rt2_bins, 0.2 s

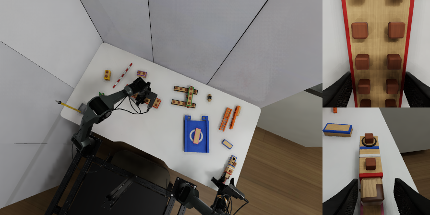R 166 -517 50, 84 -18 -52, -19 -98 3, 45. L 403 142 32, -1 1 -100, -100 3 1, 63. Camera 153 -96 1151, 20 10 -97, 42 -91 0

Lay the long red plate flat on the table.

0 110 122 137 124 134 118 139 117 115 145 127 128 172 197
